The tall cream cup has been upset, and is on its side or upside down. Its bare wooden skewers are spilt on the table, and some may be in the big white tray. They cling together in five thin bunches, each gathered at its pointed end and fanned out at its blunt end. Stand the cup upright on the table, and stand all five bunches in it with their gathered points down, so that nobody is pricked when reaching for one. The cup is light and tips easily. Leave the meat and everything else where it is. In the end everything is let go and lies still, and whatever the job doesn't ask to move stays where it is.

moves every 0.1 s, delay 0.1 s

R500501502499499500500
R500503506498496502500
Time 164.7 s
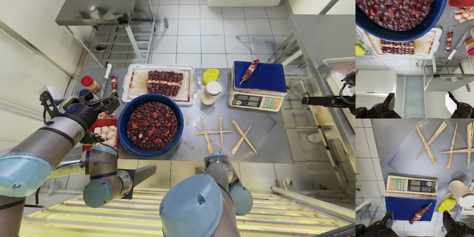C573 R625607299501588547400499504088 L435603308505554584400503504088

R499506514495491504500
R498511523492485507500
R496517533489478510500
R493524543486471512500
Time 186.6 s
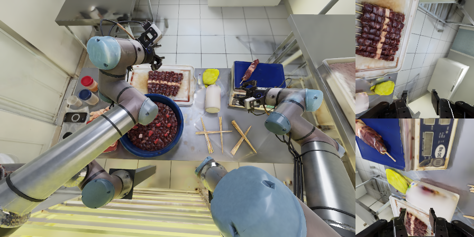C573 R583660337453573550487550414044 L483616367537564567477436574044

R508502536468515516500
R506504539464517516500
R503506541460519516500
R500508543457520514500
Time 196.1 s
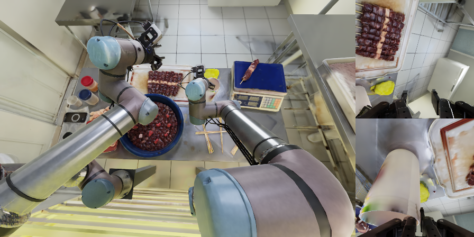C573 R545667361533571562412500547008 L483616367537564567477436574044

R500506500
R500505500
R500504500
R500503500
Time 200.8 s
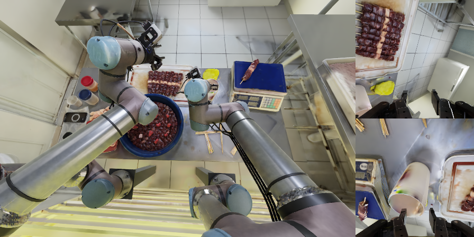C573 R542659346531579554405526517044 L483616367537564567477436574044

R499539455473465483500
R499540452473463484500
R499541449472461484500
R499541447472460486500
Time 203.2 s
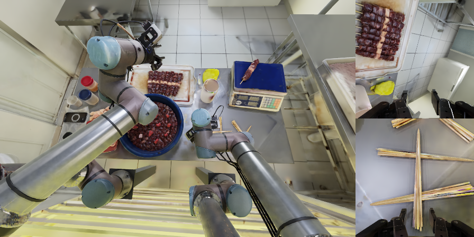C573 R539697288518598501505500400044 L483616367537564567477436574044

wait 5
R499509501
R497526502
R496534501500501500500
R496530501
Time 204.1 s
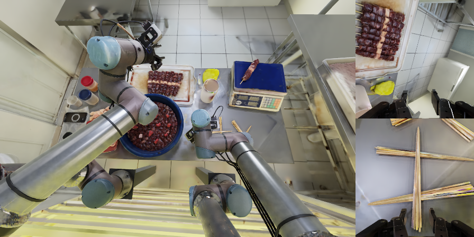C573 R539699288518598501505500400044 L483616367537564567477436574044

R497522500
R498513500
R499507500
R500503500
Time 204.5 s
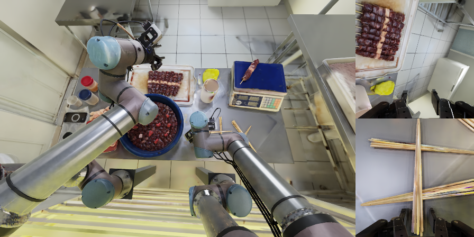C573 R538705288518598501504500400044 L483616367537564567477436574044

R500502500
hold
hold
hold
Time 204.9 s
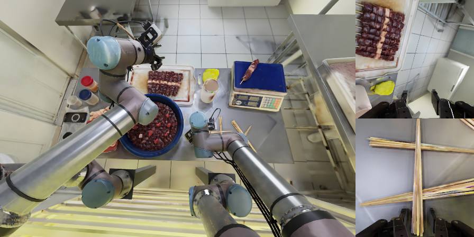C573 R538706288518598501504500400044 L483616367537564567477436574044

hold
R500500500
R500500500
R500501500
hold
R500502500
hold
R500502500
hold
R500500500
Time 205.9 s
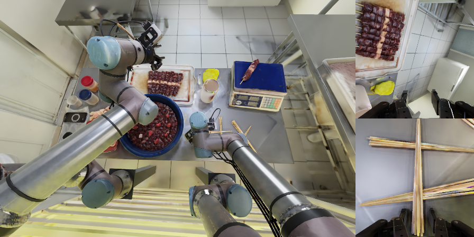C573 R538706288518598501504500400044 L483616367537564567477436574044

hold
R500499500
R500498499
R500497499
R500496499
R500496500
R500497501
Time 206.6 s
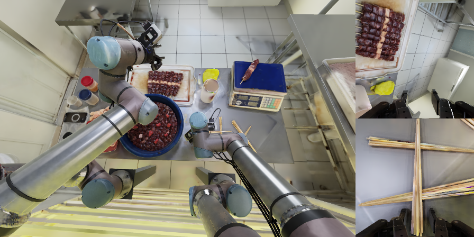C573 R538706288518598500504500400044 L483616367537564567477436574044

R500498501
R500498501
R500499501
R500500501
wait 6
R500501500500500500460
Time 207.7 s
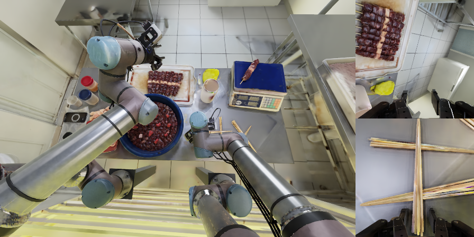C573 R538706288518598501504500400044 L483616367537564567477436574044

R501500500500500500460
R501500500500500500460
hold
R501500499500500500466
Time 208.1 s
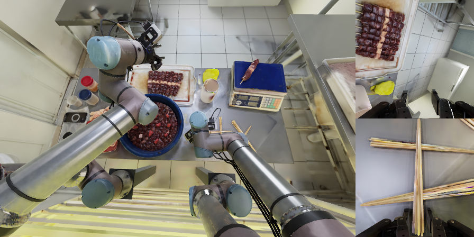C573 R538706288518598501504500400027 L483616367537564567477436574044

R500500499500500500480
R500484499500500500481
R500468499500500500481
R500449514501502508490
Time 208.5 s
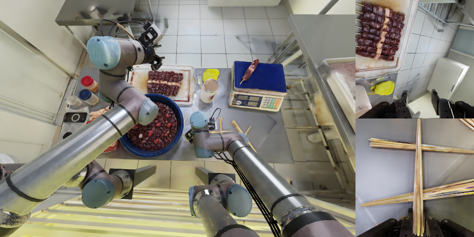C573 R538705288518598501504500400019 L483616367537564567477436574044

R501435528502504516490
R501426541503505523490
R502421549504506528490
R502438540503504522490
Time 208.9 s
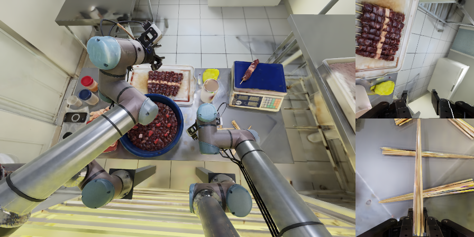C573 R538691293507600501502501400019 L483616367537564567477436574044

R502436542504505523490
R502434544504505524490
R502428549504506527490
R503422553504506530490
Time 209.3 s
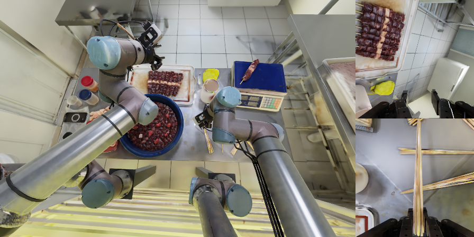C573 R539676304487599504497504400019 L483616367537564567477436574044

R503438541503505524490
R503437542503505524490
R503435544503505525490
R503429549504506527490
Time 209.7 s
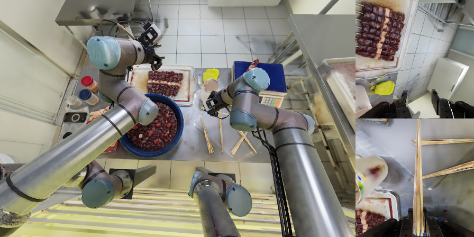C573 R539659315466594508491505401019 L483616367537564567477436574044

R503423553504506530490
R503439542503505523490
R503437543503505524490
R503435545503505525490
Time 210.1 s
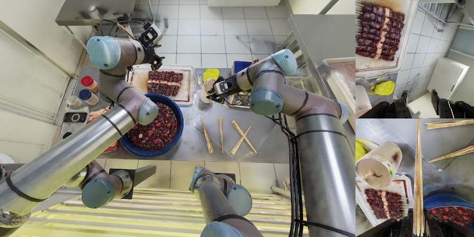C573 R540643326446583513486506401019 L483616367537564567477436574044

R503428549503506527490
R504422553504506530490
R503439542503505523490
R504437543503505524490
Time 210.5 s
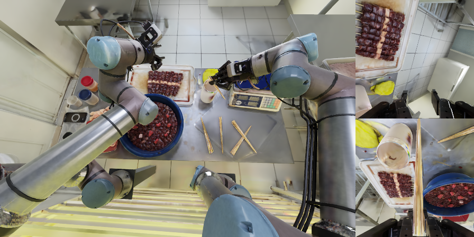C573 R540627337430569517480505402019 L483616367537564567477436574044

R504435545503506525490
R504428550503506527490
R504422554503506530490
R504439542503505523490
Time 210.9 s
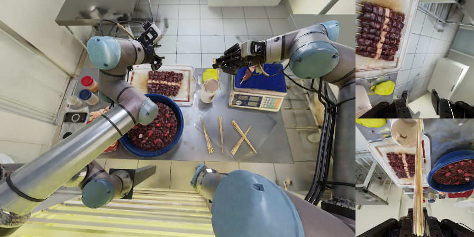C573 R541611348418553522475502403019 L483616367537564567477436574044

R503458530502504516490
R503476517501502509490
R502488509501501504490
R501495505
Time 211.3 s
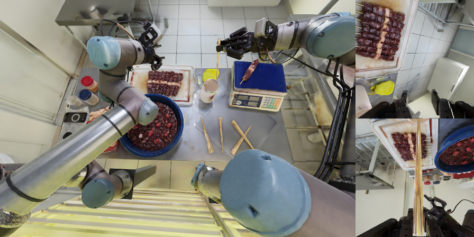C573 R542599356412539526472500404019 L483616367537564567477436574044

R500498502
hold
hold
hold
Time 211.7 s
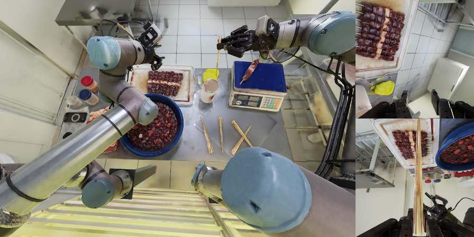C573 R542598357411537527471501404019 L483616367537564567477436574044

hold
R502513502
R508545506
R513587509
R515628507
R513611504
R509624496
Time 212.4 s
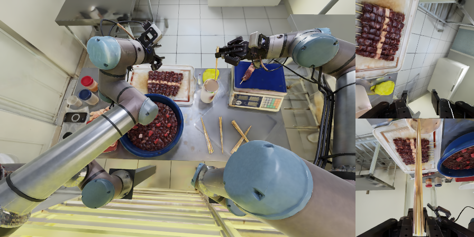C573 R545615359411537527471501404019 L483616367537564567477436574044

R505619488
R502604485
R500575487
R499547490
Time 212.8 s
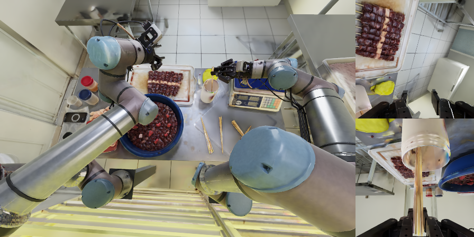C573 R546643357411538527471501404019 L483616367537564567477436574044

R499525494
R500513497
R500506498
R501503499
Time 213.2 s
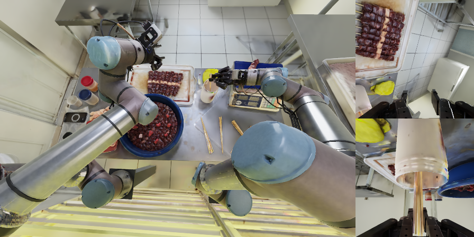C573 R546651356411538527471501404019 L483616367537564567477436574044

hold
hold
hold
hold
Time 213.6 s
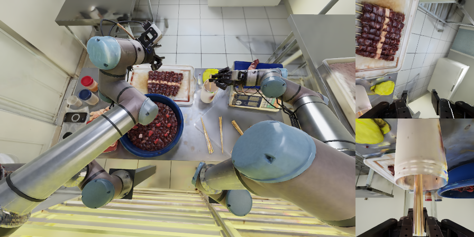C573 R546652355411538527471501404019 L483616367537564567477436574044

hold
R500499500499500501514
R500499500499500501513
R501499500500500500513
R502498500500500500513
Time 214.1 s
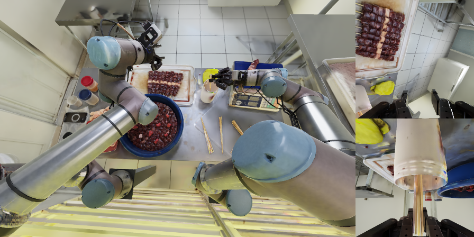C573 R546652355411537526472500404020 L483616367537564567477436574044

R514484496500500500511
R526470493
R536451489500500500512
R542436487501500500512
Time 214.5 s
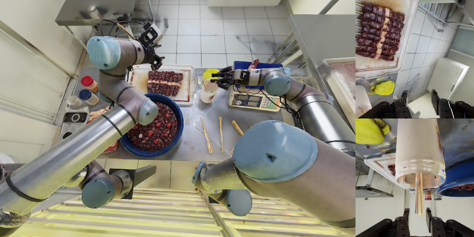C573 R549649355411537526471499404032 L483616367537564567477436574044

R539436487496499497512
R534440488492497495512
R528446489486496492505
R525451490482495489500
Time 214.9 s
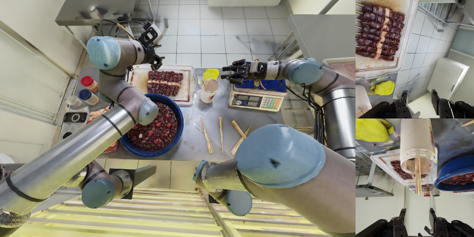C573 R559635352411539524472497404044 L483616367537564567477436574044

R523454491479495487500
R523456491477495485500
R522457492477495484500
R522457492477496482500
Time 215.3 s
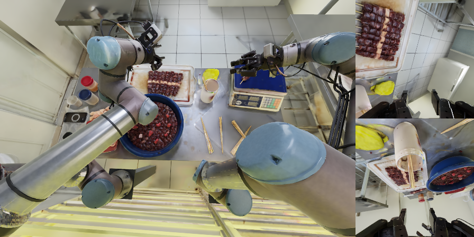C573 R565623350415551513475484404044 L483616367537564567477436574044

R516468494482497486500
R511478495488499490500
R506488497493499494500
R503494498497500497500
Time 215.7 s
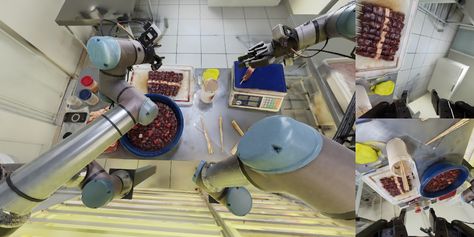C573 R569615348422562502475472407044 L483616367537564567477436574044

R501498499
hold
hold
hold
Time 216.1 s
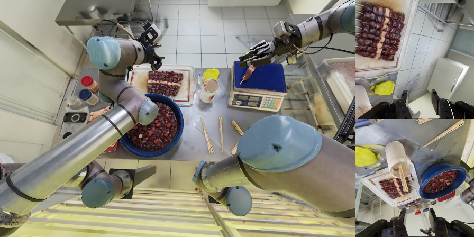C573 R570614348423563501475470408044 L483616367537564567477436574044

hold
R500504499499500499500
R502516494496500497500
R505534487491500492500
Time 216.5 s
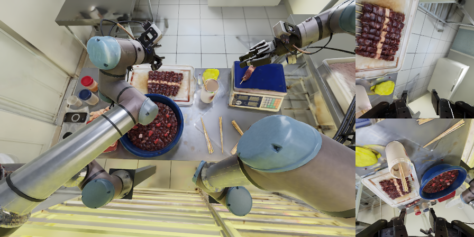C573 R570614348423564501475470408044 L483616367537564567477436574044

R510556479486500487500
R515577469481501481500
R521596460477502474500
R528610452475504468500
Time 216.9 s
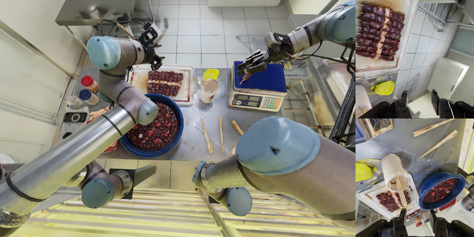C573 R572626343429571493471463412044 L483616367537564567477436574044

R534619444474507463500
R528593455480506470500
R531594451481509467500
R534593447482511463500
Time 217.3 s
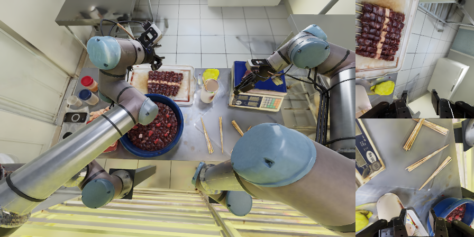C573 R578652332450584480457455422044 L483616367537564567477436574044

R539596440482513458500
R543595434484516453500
R544587432487517452500
R542574434491517453500
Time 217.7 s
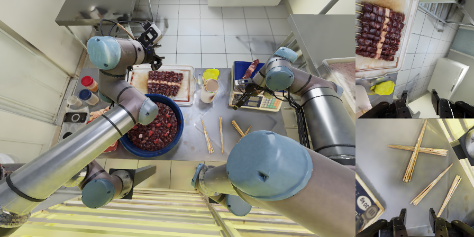C573 R587675318477592469436462434044 L483616367537564567477436574044

R539560438494516456500
R533546445497515461500
R527533454499512468500
R519522466500509476500
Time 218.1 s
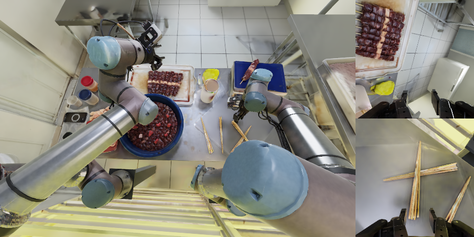C573 R597691303507593464417486446044 L483616367537564567477436574044

R512513478500506485500
R506507487500503491500
R503503493500502496500
R501502496
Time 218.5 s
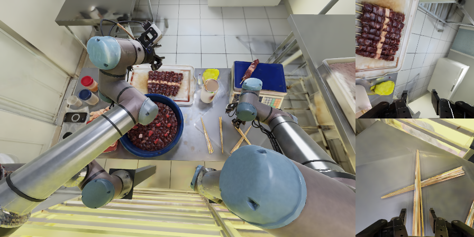C573 R600696297520591463413499451044 L483616367537564567477436574044

R501501498
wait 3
R500510500
R499528500
R499537499
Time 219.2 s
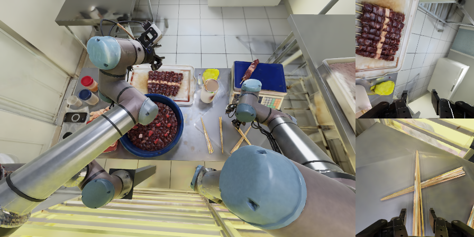C573 R600696296521591463413500451044 L483616367537564567477436574044

R499534499
R499524499
R499514499
R499508500
